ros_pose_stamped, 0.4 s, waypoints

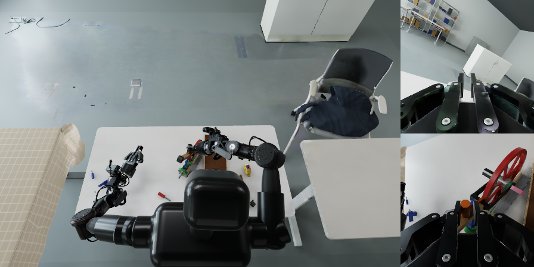R 446 50 202, 33 53 -78, 10 -84 -53, 23. L 469 334 171, 95 -31 0, -27 -83 50, 13. Camera -134 13 1267, 54 -1 -84, 1 -100 2
right_pose: {position: {x: 0.4458, y: 0.0497, z: 0.2017}, orientation: {x: -0.944, y: -0.002, z: -0.174, w: 0.282}}
right_gripper: {position: 0.0226}
left_pose: {position: {x: 0.4690, y: 0.3340, z: 0.1708}, orientation: {x: 0.702, y: 0.075, z: 0.648, w: 0.286}}
left_gripper: {position: 0.0133}

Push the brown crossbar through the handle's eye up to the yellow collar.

right_pose: {position: {x: 0.4397, y: 0.0393, z: 0.2284}, orientation: {x: -0.943, y: -0.002, z: -0.174, w: 0.284}}
right_gripper: {position: 0.0289}
left_pose: {position: {x: 0.4690, y: 0.3339, z: 0.1709}, orientation: {x: 0.702, y: 0.074, z: 0.648, w: 0.286}}
left_gripper: {position: 0.0135}
